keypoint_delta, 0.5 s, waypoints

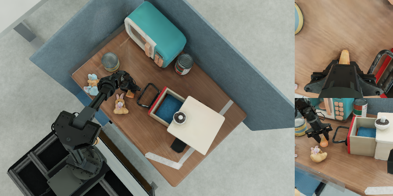R -66 923 190, 17 98 -4, 97 -18 -19, 24. Camera 947, 0 99 17, 100 0 0

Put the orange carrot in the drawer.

R527429486516496494471506513
